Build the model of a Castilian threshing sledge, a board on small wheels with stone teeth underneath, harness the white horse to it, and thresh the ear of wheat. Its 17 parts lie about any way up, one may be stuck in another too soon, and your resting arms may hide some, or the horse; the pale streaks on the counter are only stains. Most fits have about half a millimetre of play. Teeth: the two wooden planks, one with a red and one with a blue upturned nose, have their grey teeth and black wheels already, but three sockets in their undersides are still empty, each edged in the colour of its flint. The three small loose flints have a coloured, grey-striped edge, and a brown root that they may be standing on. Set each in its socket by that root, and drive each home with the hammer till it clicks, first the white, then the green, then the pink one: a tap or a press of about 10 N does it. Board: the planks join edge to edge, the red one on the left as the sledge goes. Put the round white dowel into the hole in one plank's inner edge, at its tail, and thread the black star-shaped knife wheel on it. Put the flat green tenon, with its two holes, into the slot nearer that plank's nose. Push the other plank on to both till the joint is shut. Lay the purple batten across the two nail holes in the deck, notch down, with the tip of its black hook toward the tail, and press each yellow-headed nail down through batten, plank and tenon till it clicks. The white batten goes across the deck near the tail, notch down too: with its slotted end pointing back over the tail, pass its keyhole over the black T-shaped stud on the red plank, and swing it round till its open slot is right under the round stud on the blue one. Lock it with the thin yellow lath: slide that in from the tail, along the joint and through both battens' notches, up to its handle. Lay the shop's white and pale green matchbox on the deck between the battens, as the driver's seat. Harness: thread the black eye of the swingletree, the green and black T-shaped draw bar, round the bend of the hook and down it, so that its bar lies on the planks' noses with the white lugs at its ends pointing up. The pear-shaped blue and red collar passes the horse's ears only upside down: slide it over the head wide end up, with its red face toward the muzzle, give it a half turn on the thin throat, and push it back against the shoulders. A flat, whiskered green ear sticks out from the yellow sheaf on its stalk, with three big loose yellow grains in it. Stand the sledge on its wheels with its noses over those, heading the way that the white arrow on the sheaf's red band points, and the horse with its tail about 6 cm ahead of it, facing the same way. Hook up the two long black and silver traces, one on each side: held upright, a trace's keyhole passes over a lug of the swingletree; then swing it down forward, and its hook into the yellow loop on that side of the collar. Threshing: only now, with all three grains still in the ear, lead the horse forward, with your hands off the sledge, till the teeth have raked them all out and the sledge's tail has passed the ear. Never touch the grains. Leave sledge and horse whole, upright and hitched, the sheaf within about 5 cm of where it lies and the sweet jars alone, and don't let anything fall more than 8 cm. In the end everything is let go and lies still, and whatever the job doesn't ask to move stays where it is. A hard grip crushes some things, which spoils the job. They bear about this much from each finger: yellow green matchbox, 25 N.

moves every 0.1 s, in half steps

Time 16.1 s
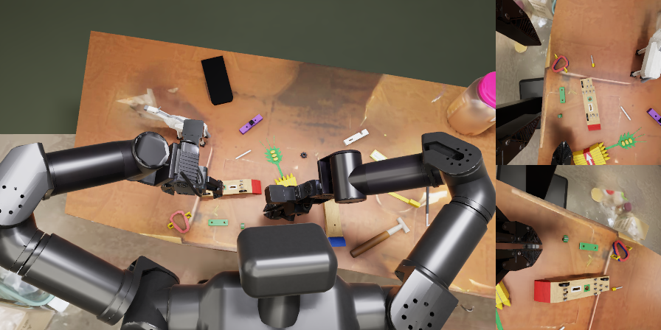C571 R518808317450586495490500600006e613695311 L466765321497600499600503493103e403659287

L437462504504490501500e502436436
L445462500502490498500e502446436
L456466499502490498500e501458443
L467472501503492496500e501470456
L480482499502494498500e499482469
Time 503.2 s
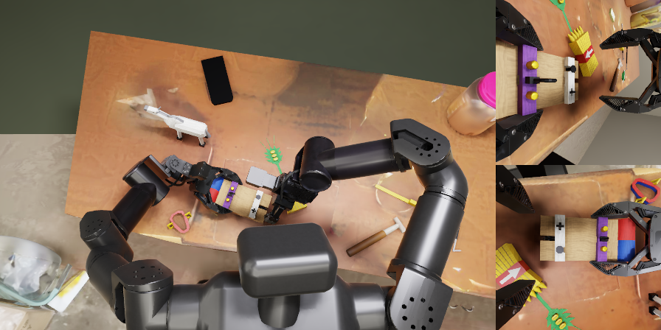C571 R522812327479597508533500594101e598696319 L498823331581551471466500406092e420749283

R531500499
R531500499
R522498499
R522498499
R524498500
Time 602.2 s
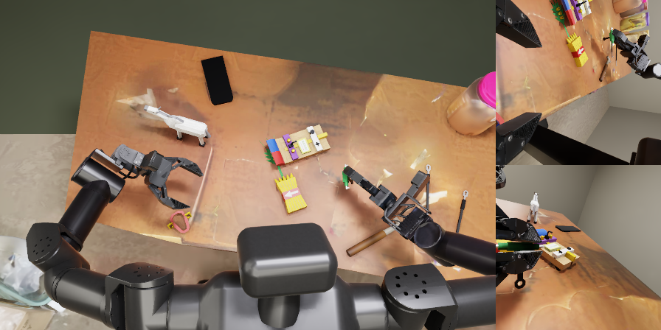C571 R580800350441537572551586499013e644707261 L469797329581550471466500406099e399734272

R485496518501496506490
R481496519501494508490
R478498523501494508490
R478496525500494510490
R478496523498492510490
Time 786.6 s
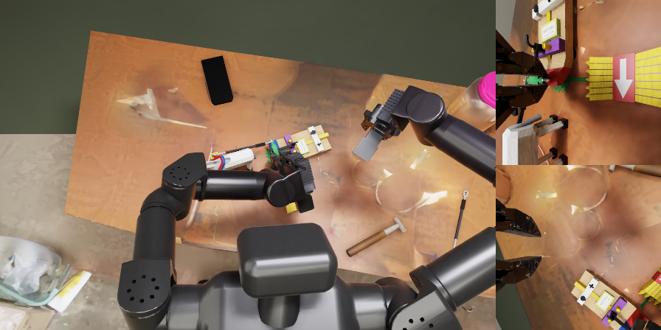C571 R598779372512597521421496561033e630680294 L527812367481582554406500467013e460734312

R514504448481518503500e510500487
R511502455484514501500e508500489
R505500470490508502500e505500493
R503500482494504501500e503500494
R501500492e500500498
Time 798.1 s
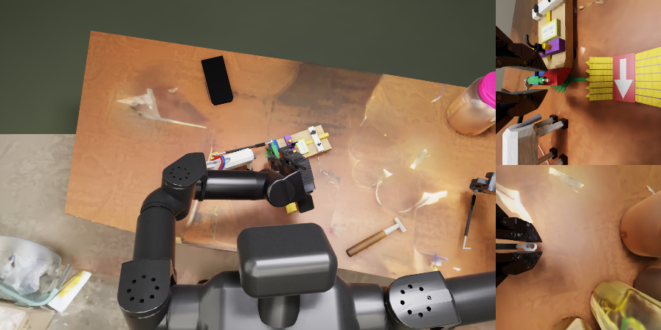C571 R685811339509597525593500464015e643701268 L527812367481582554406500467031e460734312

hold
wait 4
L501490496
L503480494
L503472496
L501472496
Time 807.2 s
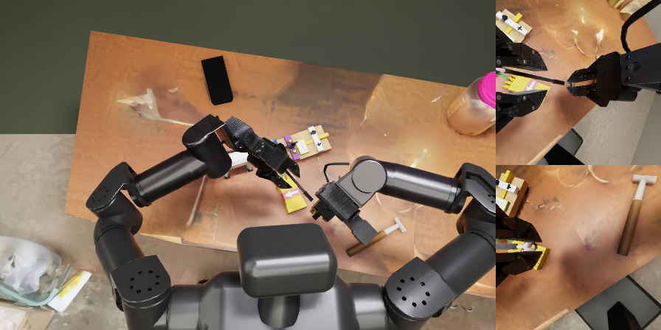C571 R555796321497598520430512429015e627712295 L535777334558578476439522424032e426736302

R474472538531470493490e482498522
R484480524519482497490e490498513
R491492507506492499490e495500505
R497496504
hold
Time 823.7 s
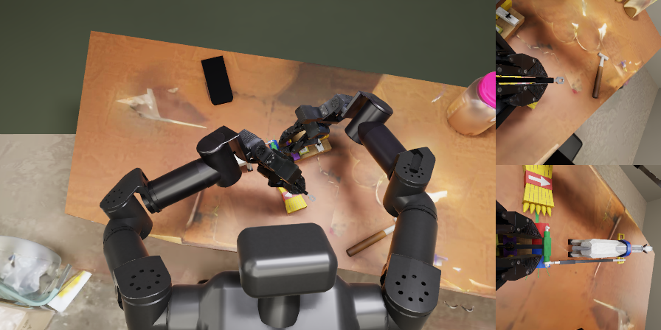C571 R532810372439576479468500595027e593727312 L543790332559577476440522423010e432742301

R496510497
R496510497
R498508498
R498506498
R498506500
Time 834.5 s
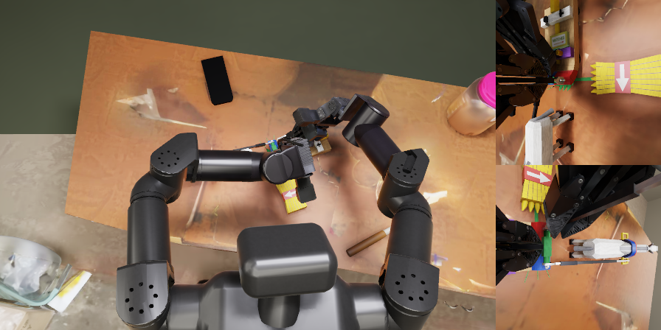C571 R531813372439576479468501595007e590729312 L528801365486590540405500468010e456720319

hold
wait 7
L496500499502498490490
L492502499505498483490
L490502496505498479490
L490502496505498479490
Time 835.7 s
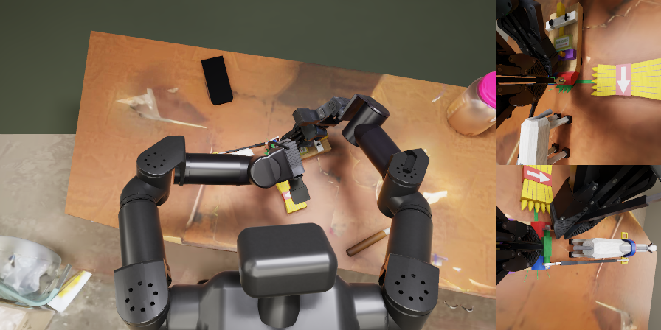C571 R531813372439576479468500595007e590729312 L526801365497590543406512468010e447722317

L488504496506500477490
L488504496508500473490
L488504496508498475490
L487506494508498475490
L487506494508500473490
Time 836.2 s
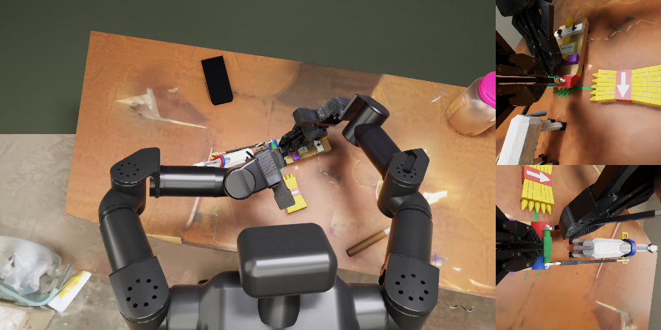C571 R531813372439576479468500595008e590729312 L524802365517585550411535470010e433727311

L488506496506500477490
L488508496506498477490
L488508496508498473490
L489508494508498477490
L489508494508498477490
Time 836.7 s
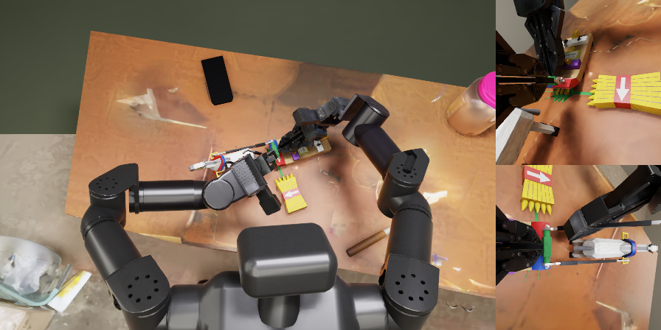C571 R531813372439576479468500595008e590729312 L522803364535576555421556473010e421731303

L489508494508500475490
L489508494508500477490
L488510496508498477490
L491512495508498473490
L491512495506498477490
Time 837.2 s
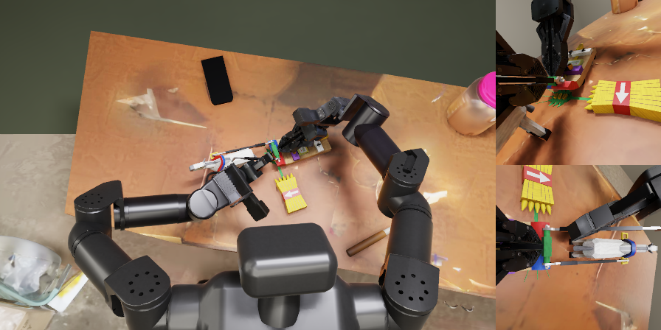C571 R531813372439576479468500595008e590729312 L520805363551561561436574478010e413734294

L490512496506500477490e483506477
L492512497508500473490
L490512496508500477490
L492512497507498479490
L492514497508498475490
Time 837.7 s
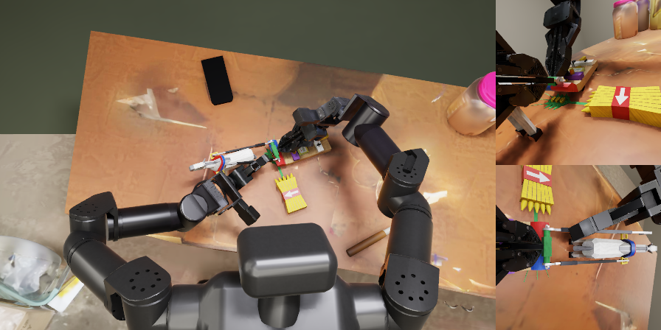C571 R530813372439576479468500595008e590729312 L518807363563544564454588484010e410737288

L494514497506498477490
L496510497502500488490
L498506498
hold
hold
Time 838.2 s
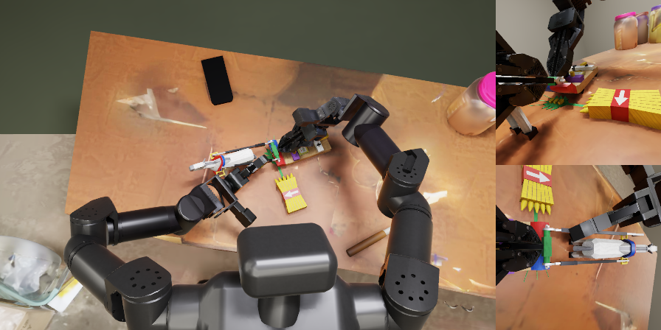C571 R530813372439576479468500595008e590729312 L518808363566537565462591486010e410739286

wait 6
L500502500503498496490
L498504500504498490490
L498506498504498488490
L498506500504500488490
L500506500504500488490
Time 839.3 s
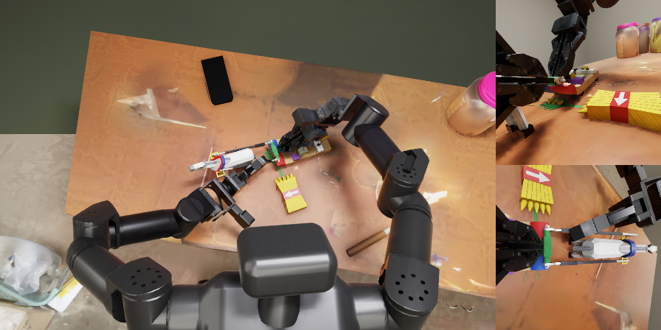C571 R530813372439576479468500595008e590729312 L517809362568529567470595489010e411741284

L500506500504500490490
L498506500504500490490
L498506500502500490490
L500504500
hold
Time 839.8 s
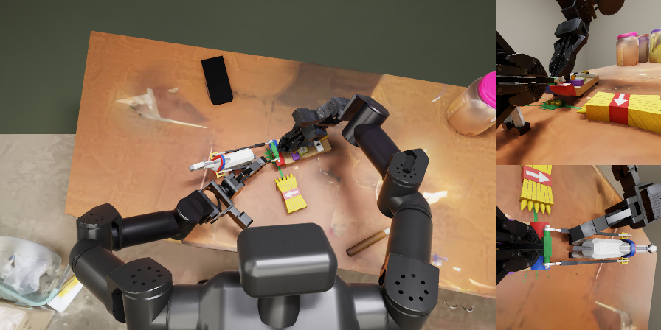C571 R530813372439576479468500595008e590729312 L517810362570523567477597491010e412743283

hold
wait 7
L500502498503498496490
L500502498503498494490
L500502498501500496515
L500502498500500498515
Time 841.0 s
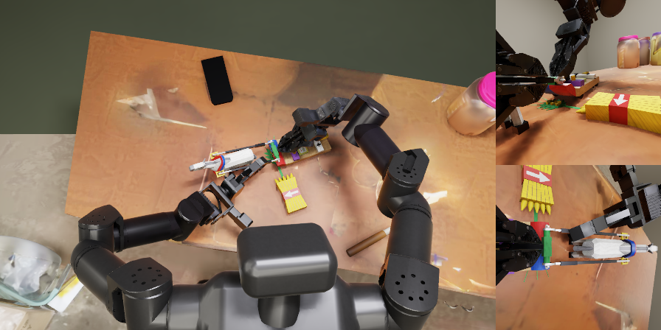C571 R530813372439576479468500595008e590729312 L517810362570521568479598492011e413744283

L500500500500500500513
L502496498500502500506
L504494499
L504494501
L504494501
L504494501
L504494499
L504494499
L504494499
L504494499
L504494499
L504494499
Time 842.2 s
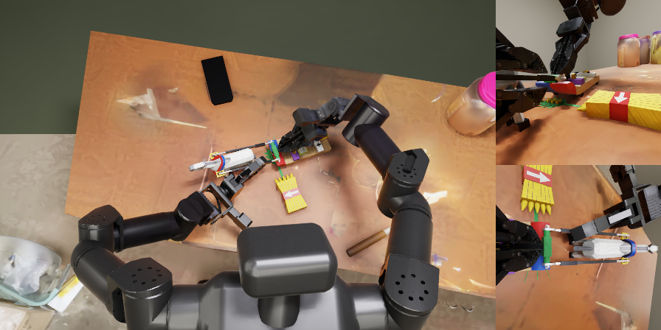C571 R531813372439576479468500595008e590729312 L517811362570521568479597491024e413744283

L504494499
L502496500
hold
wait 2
L500500488
L499498478
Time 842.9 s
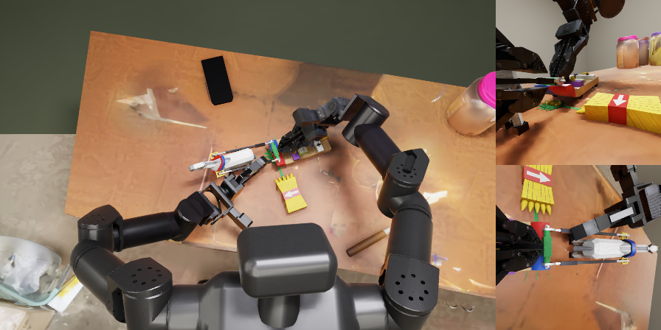C571 R531813372439576479468500595008e590729312 L517809361571520568479598492024e412743283

L498502471
L499504469
L496498463
L495494455
L494492450
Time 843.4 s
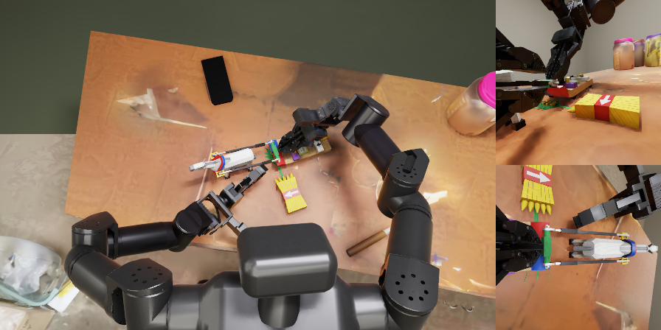C571 R531813372439576479468500595008e590729312 L516807353571520568479598493024e409742279

L494492450
L490476446498500500511
L485462439498500500511
L482454436498500500509
L481454438
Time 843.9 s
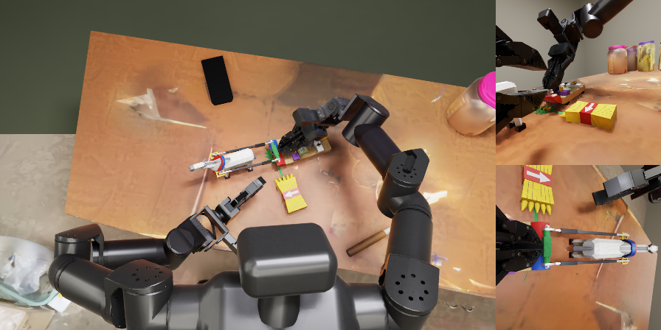C571 R531813372439576479468500595008e590729312 L514798340571520568480598493034e402738272

L488476462
L494496485
L498504498
hold
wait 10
R500500500500500500519
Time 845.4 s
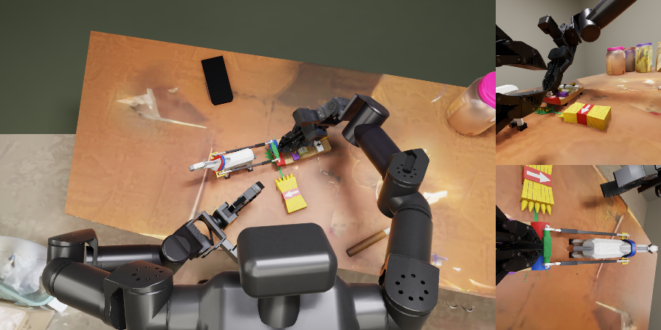C571 R531813372439576479468500595009e590729312 L513796336571521568479598492035e399736270

R500500500500500500519
R500500500500500500516
R500500500500500500506
hold
hold
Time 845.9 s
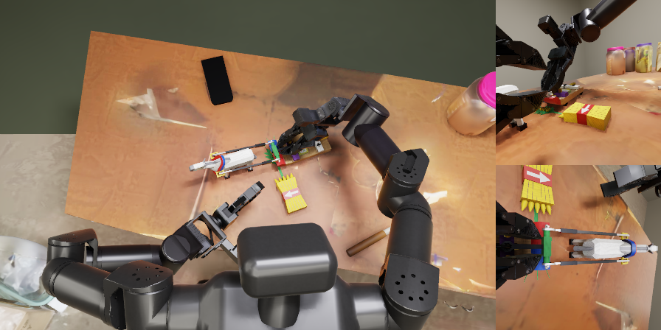C571 R531813372439576479468500595025e590728312 L513796336571521568479598492035e399736270

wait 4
R502490500
R506480501
R509472505
R507470505
R507462505
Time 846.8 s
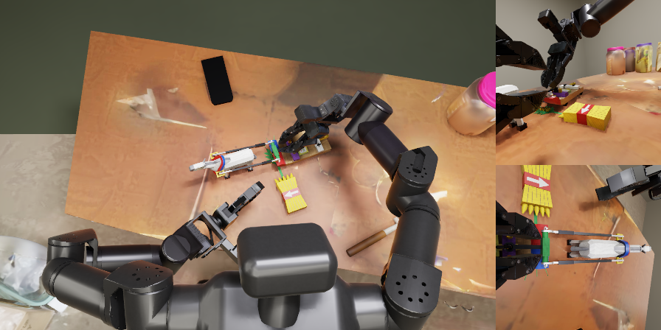C571 R532808372439576479468501595025e595726312 L513796336571521568479598492035e399736270

R509456505
R511452506
R511452506
R524450504500500500515
R536448502500500500515
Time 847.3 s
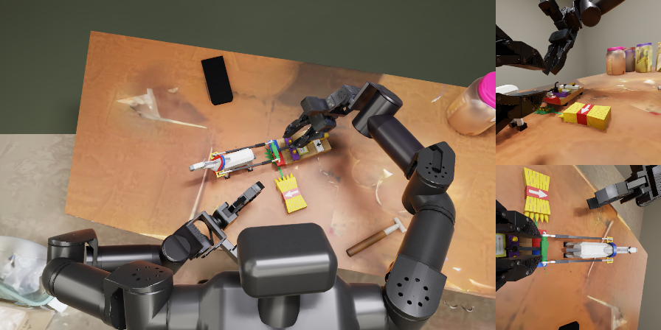C571 R535798372439576478467501595028e602721311 L513796336571521568479598492035e399736270

R544448503502500500511
R542448503
R524468502
R508488503
hold
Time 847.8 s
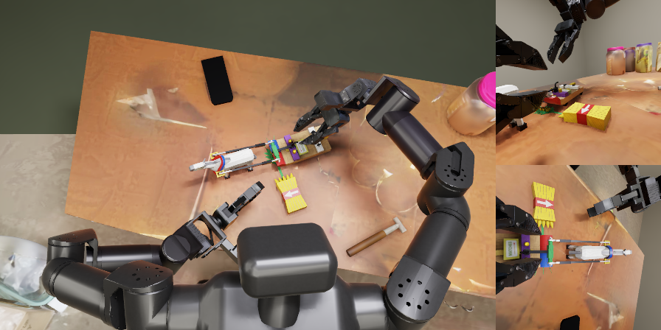C571 R542789372439576479467500595039e609716309 L513796336571521568479598492035e399736270

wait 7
L483488503489490506500
L468476509478482513500
L464464511476480510500
L461464516478480511500
L463468515476480508500
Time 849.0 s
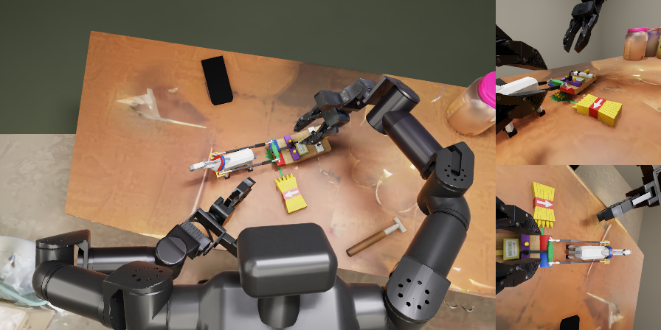C571 R542789372439576479467500595039e609716309 L504793338556542571472591468035e396731269

L463466515476480508500
L463468517476480508500
L465468517477480506500
L467470517475480504500
L467470517475480502500
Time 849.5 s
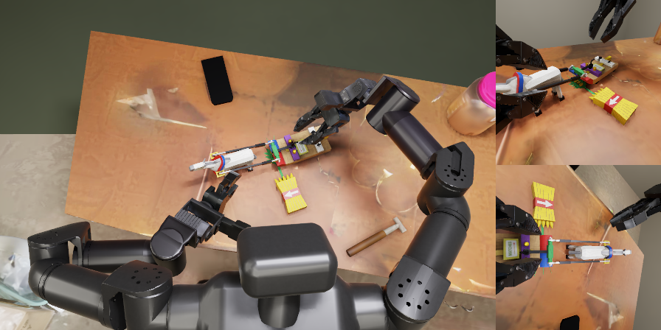C571 R542789372439576479467500595039e609716309 L494789340539563567474578443035e395728271

L469470519477480503500
L469472519477480503500
L471472520476480500500
L471472520476480500500
L470474522478480499500
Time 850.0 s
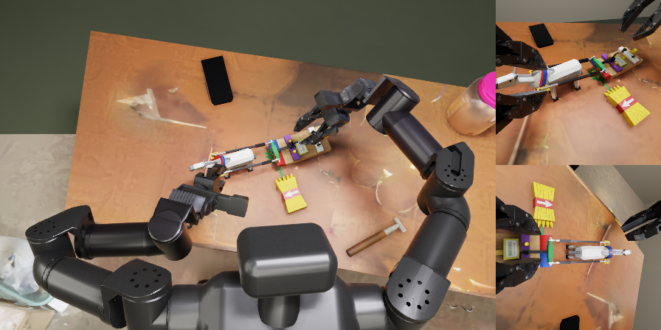C571 R542789372439576479467500595039e609716309 L483786342524582553487556419035e397727278

L470476522478480497500
L464480523476478496500
L464482523476478496500
L464484523476478496500
L464488523477480494500
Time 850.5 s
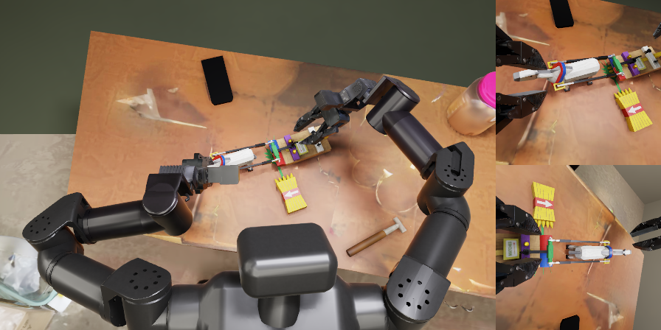C571 R542789372439576479467500595039e609716309 L474784345518592534505534406035e398725282

L464488525477478492500
L460492520475478492500
L465496517477480492500
L469496517483482493500
L477496515487486494500
